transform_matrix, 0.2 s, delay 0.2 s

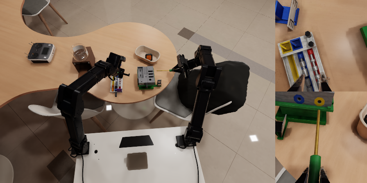R 456 -289 77, 8 83 -55, 100 -4 8, 14. L 437 82 110, 48 -16 -86, -39 -92 -4, 20. Camera -139 -7 927, 47 -2 -88, -7 -100 -1
right matrix: -0.043 0.996 0.079 0.456 0.551 -0.042 0.833 -0.289 0.833 0.080 -0.547 0.077; gripper: 0.014
left matrix: 0.789 -0.385 0.478 0.437 -0.352 -0.922 -0.163 0.082 0.504 -0.040 -0.863 0.110; gripper: 0.020

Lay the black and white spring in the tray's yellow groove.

right matrix: -0.045 0.996 0.079 0.456 0.551 -0.041 0.833 -0.289 0.833 0.081 -0.547 0.077; gripper: 0.000
left matrix: 0.612 -0.665 0.428 0.441 -0.599 -0.743 -0.297 0.055 0.516 -0.075 -0.853 0.152; gripper: 0.018
